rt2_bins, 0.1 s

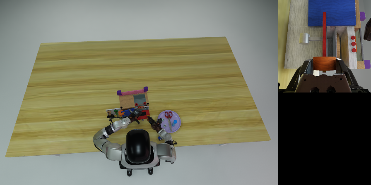R 280 -85 108, 80 60 -3, 4 1 100, 36. L 297 -26 200, 59 -69 -42, 76 65 0, 0. Camera -110 -7 1299, 46 -1 -89, -4 -100 -1

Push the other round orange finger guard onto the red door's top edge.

0 127 129 128 128 128 129 101 128 128 128 128 128 128 255
